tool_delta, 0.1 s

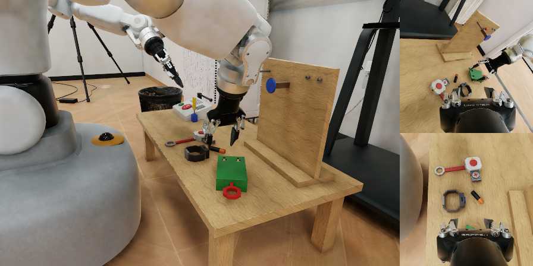R 55 280 634, -9 92 38, 95 -4 31, 61. L -66 144 839, 51 52 -69, -24 -68 -69, 59. Camera 559, 0 36 93, 100 0 0

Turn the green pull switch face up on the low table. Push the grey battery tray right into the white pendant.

R444488478493506519516 L510512508521487509509
